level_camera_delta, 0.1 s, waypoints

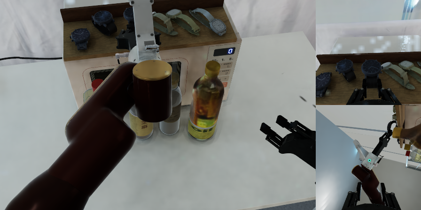R 235 573 377, -81 -47 34, -42 88 22, 41. L -50 503 589, -17 32 93, 99 2 17, 21. Camera 833, 0 80 60, 100 0 0

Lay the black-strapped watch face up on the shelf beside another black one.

R500500500501500499501 L499511501501499501479
